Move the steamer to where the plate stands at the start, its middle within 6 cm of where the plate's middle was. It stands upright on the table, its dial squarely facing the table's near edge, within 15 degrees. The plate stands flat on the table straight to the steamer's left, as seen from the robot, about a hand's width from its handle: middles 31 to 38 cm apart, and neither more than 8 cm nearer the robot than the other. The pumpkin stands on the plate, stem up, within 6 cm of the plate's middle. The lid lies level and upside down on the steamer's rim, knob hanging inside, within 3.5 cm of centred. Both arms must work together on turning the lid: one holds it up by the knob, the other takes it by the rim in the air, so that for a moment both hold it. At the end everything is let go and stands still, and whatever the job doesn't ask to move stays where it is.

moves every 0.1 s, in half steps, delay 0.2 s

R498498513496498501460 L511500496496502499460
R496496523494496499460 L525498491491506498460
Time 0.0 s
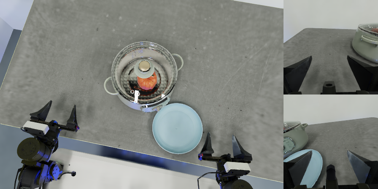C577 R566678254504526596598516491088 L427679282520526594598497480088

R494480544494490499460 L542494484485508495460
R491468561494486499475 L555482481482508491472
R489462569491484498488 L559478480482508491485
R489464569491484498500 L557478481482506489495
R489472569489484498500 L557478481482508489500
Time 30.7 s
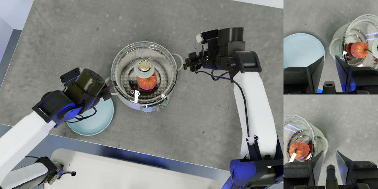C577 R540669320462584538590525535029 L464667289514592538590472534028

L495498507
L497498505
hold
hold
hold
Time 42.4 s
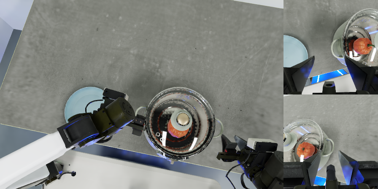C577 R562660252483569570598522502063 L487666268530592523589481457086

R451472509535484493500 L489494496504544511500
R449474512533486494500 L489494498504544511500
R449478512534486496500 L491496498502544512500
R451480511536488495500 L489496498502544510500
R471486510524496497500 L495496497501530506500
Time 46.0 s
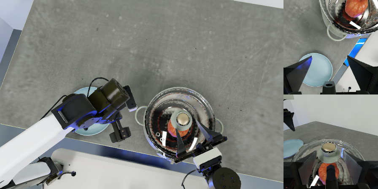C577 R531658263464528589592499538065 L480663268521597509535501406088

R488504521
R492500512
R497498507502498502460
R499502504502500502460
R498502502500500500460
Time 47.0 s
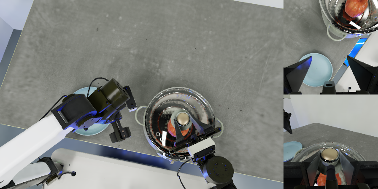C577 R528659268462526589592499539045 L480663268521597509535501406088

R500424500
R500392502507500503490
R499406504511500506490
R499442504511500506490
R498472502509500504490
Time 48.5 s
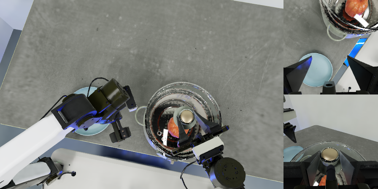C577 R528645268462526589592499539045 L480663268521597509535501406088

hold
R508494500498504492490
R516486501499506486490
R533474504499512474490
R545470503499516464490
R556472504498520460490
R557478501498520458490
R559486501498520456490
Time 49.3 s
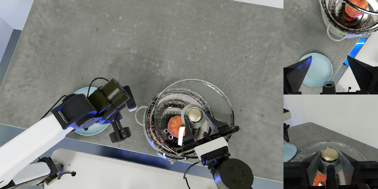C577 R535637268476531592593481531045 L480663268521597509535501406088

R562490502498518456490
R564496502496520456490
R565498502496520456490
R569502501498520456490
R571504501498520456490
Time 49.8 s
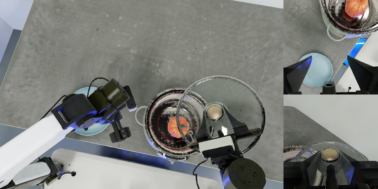C577 R548633269499536593586452519045 L480663268521597509535501406088

R571504501498520456490
R569506501498520456490
R570504503498520456490 L514500499
R570502503500520455490 L528502497
R569500501500520457490 L552502494
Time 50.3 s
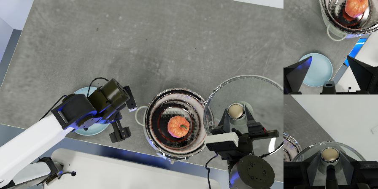C577 R563633270523532592568427509045 L480663268521597508535501406088

R569500499498522458490 L566502495
R569498501498520458490 L572502494
R569498501498520456490 L571502497
R567498501498520456490 L571502497
R565498500498520458490 L568504495
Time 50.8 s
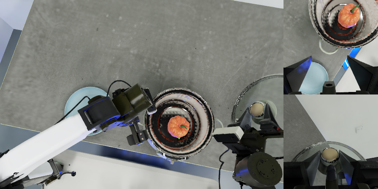C577 R580633271546519587539408500045 L498664266522597508533500406088

R557496499499518462490 L568506493
R549496499500514467490 L564506494
R531496500500508480490 L538504499
R516498501497504486490 L531504500
R511502502498504488490 L533502500
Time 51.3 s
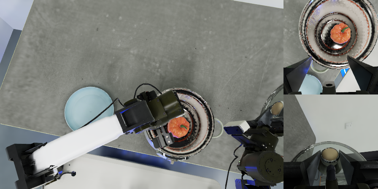C577 R591631271559506581516401496045 L513665264522597508533500406088

R511506502496504491490 L534506497
R510506500497502493490 L526506497
R510506498497502494490 L520504500
R506506501 L517504503
R504506501497502496490 L515506501
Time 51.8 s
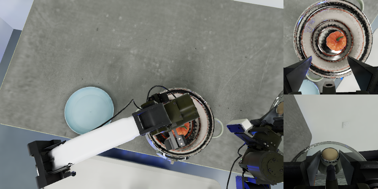C577 R593631271561503580510401496045 L520665263522597508534500406088

R504506501 L513506502
R504506499 L513504502
R504508499497500496490 L513504502
R504508501 L509506502
R500506502 L502506502
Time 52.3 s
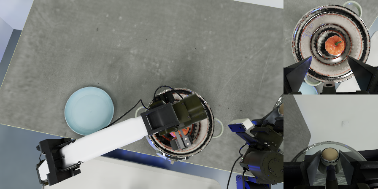C577 R594631271561502579508400496045 L524665262522597508534500406088

R500506502 L499504504
R500506500 L499504504
R500506500 L499504504
R500506500 L498504502
R500504500
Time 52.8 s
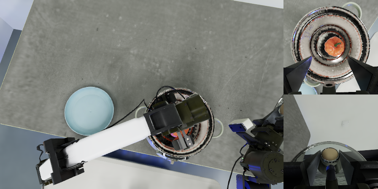C577 R594631271561502579508400496045 L525666263521597508534500406088

hold
hold
R500502500497500493490 L505508495
R500502500493502485490 L508516490500502498500
R500498500488502472490 L517534482500506498500
R500492500487500464490 L524540479499506496500
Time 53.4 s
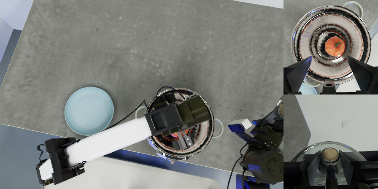C577 R594633271561501579501400501045 L525669261520598508534501406088

R500490500486500460490 L526540487499506496500
R500490500486500458490 L522540496
R500492500493500473490 L515528501
R498492500493500475490 L511526502
R498492500493500475490 L511526502
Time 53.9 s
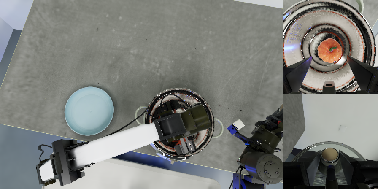C577 R594633271561495579476403511045 L529677259521597508532501405088

R498494500491500475490 L511528502
R498494500495498483490 L509520502
R498494502497498484490 L506516501
R496494503497498484490 L506516501
R496494501495500483490 L506518501
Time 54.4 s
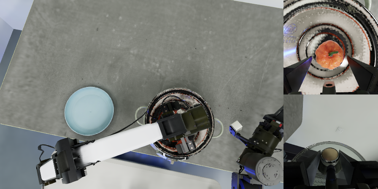C577 R594633271559490580462409517045 L530682259521597508532501405088

R496494501495498483490 L506518501
R498494502495498485490 L506514501
R496494503494498479490 L504512501
R496494501491498473490 L504512501
R496494501494498481490 L502508502
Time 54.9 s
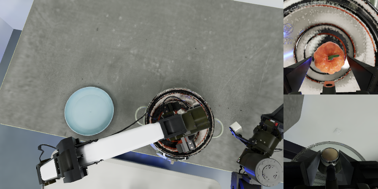C577 R594633271558487580450416522045 L531685260522597508532501405088

R496494501498498490490 L502504502
R498494500
R498496502
R496496503
R496496501
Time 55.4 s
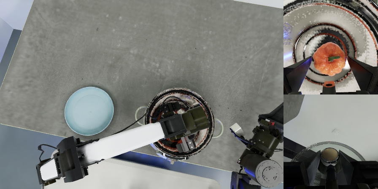C577 R594633271557485581443422525045 L531686260521597508532501405088

R498496500
hold
hold
hold
hold
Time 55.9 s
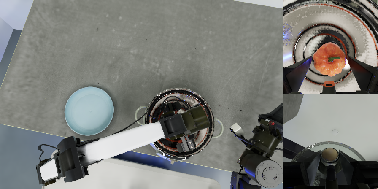C577 R594632271556484581443422524045 L532686260522597507531500405088

R500500500499500496490 L498504498500500500460
R500500500499500494490 L495506497500500500460
R500500500495500487490 L495504497500500500460
R500500500492500479490 L495504497500500502460
R500498500489500474490 L497504496500500502460
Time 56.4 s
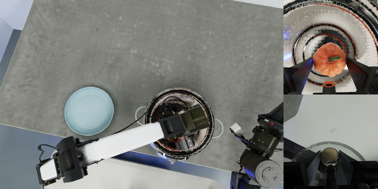C577 R594632271555483582440424525045 L532686260523597508531500405075

R498498500488500472490 L495504497500500502460
R498498500488500472490 L491488496
R498498500488500472490 L487474494
R498498500489500474490 L478448492
R498498500491500475490 L478424492
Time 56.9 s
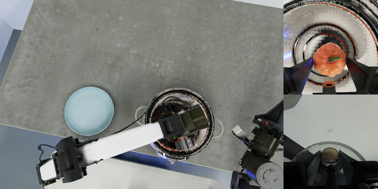C577 R594632271551479584424443532045 L530685259521598507531500405075

R500498500494500481490 L482430493
R500498500495500483490 L480440492
R500498498495502485490 L480446492
R500498498493502485490 L482444493500498498490
R500498500496502489490 L485452495
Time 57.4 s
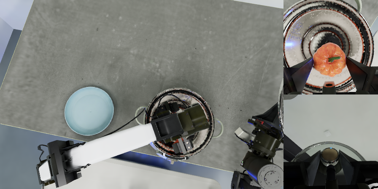C577 R594632271547477585417455534045 L526672258522597507531500405075

R500500500497500493490 L489472496
R502500500497500494490 L491476496
R500500498499500494490 L491474496
L493472495
R502500500499502496490 L493474497
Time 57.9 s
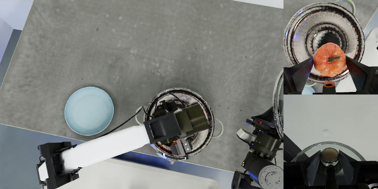C577 R594632271546476586414462535045 L524665258522597508531500405075

R502498500499500496490 L493476497
R502498500497500496490 L493480497
R500498500497500494490 L493482497
L493486497
L495492497
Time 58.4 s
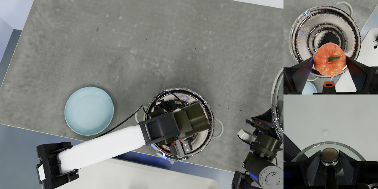C577 R594632271545476586413465536045 L523660257523597508531500405075

L498494498
L500494498
L500494498
L500494498
L500494498
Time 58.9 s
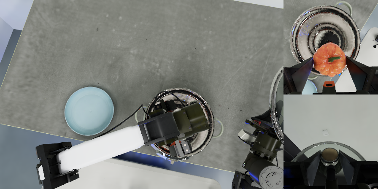C577 R594632271545476586413466536045 L523660257522597508531500405075

L500494500
hold
hold
hold
L487500507502496500490
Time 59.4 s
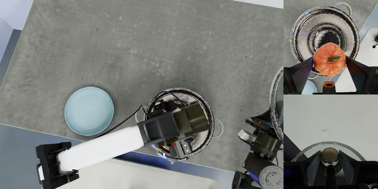C577 R594632271545476586413466536045 L523659257523597508532500405075

L476500513502492500490
L459498522502486498490
L448500535502480498490
L442498538502478500490
L442498538502478500490
R485502499500496500490 L440500536500478500490
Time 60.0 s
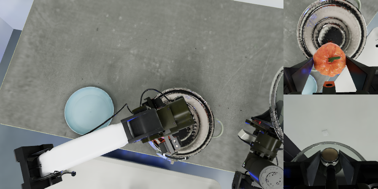C577 R594632271545476586413466536045 L512659261522597510542500409075

R471502499500492500490 L440500536500478500490
R449506498500484502490 L439500534502478500490
R435514498498480502490 L439502534502478500490
R429516499498476502490 L439506532502478500490
R429516499498478500490 L439510530502478500490
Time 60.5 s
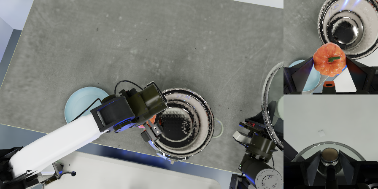C577 R583632271534475591409466525045 L495659269519597513559499419075

R428514498498478500490 L438514526500478500490
R428512498498478500490 L437518524502476500490
R428514498498478502490 L439526520502476502490
R428514498496478503490 L440530518502476500490
R430512497498478500490 L442534515502478500490
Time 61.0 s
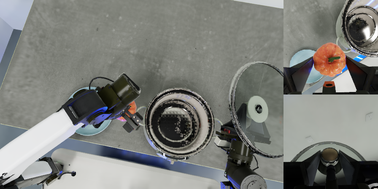C577 R566634271517476595407465508045 L481663274516597516572499430075

R430510497500478500490 L443536513502478500490
R428510498500478502490 L445538511502478500490
R428508496500478502490 L443538509502478500490
R430506495500478502490 L445538509502478500490
R430506495502478502490 L445540509502478502490
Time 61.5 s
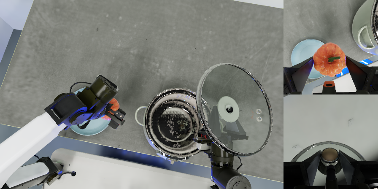C577 R546636270496477597407465488045 L465673275513598518584499446075

R432506497502478502490 L443540509502478502490
R434502494502478502490 L443538509504478501490
R442498495502482502490 L443538511504478499490
R448496496503484504490 L445540511502478500490
R463496497503488504490 L455540509502482500490
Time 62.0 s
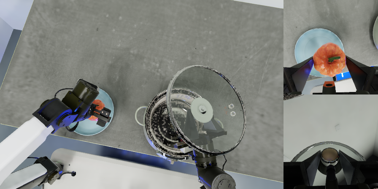C577 R531638270480478595410465473045 L452682276509598520592500461075

R473498497503490504490 L465538507502488500490
R485496497502494502490 L481520506502494500490
R487496496500494502490 L491518504502496500490
R487498496500494502490 L491524504
R489502496 L492520502
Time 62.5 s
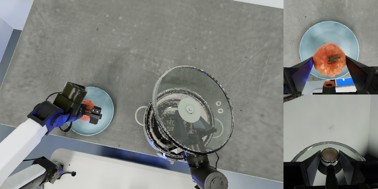C577 R525638270474477594413464467045 L444690277506598521596500471075

R487502496 L498518502
R487500498500496502490 L500520502
R491500498 L498520502
R495498497 L501512504
R497498496 L500512502
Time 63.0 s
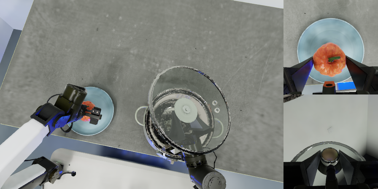C577 R523638270472477593413464466045 L444694277506598521596500472075

L500514500
L500516500
L500514502
L500510502502500500514
L500506502502500500514
